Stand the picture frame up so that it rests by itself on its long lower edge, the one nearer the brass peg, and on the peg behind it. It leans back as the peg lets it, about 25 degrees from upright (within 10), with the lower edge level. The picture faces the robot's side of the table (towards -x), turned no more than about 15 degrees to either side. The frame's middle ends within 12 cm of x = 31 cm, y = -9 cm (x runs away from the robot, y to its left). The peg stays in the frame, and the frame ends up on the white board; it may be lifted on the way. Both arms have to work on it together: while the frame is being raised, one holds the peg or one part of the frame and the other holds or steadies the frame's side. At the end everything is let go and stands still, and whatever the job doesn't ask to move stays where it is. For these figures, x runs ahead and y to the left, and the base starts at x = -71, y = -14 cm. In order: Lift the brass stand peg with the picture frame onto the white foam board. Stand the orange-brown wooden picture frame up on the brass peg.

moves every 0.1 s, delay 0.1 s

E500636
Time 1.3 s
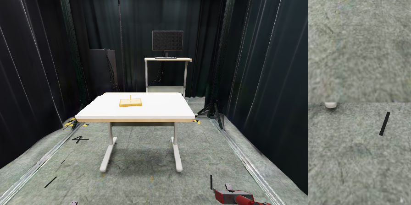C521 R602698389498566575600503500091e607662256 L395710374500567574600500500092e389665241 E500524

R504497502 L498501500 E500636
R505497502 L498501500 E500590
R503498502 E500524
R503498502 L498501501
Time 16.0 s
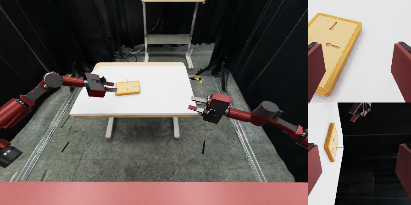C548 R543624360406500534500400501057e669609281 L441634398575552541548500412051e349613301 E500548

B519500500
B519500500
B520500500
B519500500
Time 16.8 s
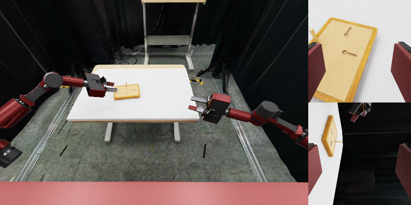C548 R543624360406500534500400501057e669609281 L441634398575552541548500412051e349613301 E500548

B519500500
B520500500
B520500500
B520500500
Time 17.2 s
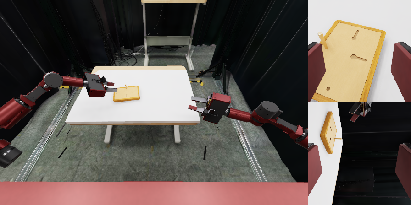C548 R543624360406500534500400501057e669609281 L441634398575552541548500412051e349613301 E500548

B520500500
B519500500
B519500500
B519500500
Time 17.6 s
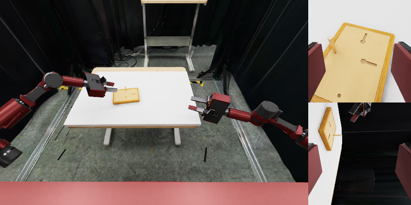C548 R543624360406500534500400501057e669609281 L441634398575552541548500412051e349613301 E500548

B519500500
B519500500
B519500500
B519500500
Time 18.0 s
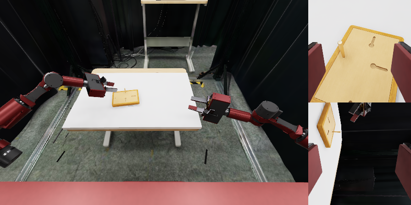C548 R543624360406500534500400501057e669609281 L441634398575552541548500412051e349613301 E500548

B520500500
B520500500
B520500500
B519500500
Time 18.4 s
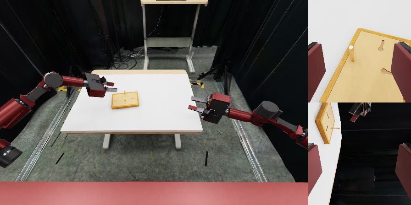C548 R543624360406500534500400501057e669609281 L441634398575552541548500412051e349613301 E500548

B514500500
B509500500
hold
hold
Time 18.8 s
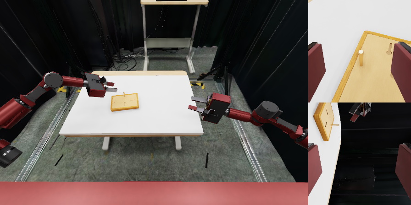C548 R543624360406500534500400501057e669609281 L441634398575552541548500412051e349613301 E500548

hold
hold
L503505501
L506510503
L511518505
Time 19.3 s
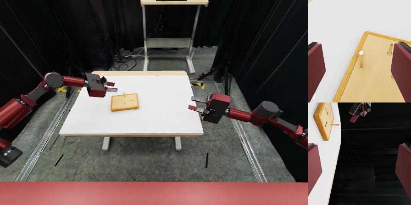C548 R543624360406500534500400501057e669609281 L442634399575552541548500412051e351614301 E500548

L516524506
L518526507
L517525507
L514521505
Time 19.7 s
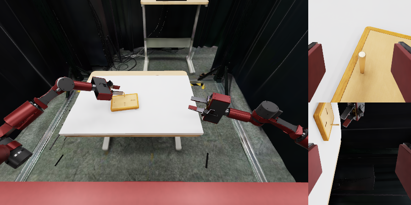C548 R543624360406500534500400501057e669609281 L448644402575552541548500412051e357618302 E500548

L511517505
L508512504
L506508502
L503504501
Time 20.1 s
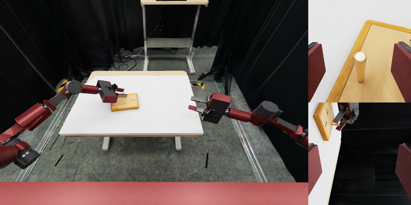C548 R543624360406500534500400501057e669609281 L452651403575552541548500412051e362620303 E500548

hold
hold
hold
L499500500500499501460
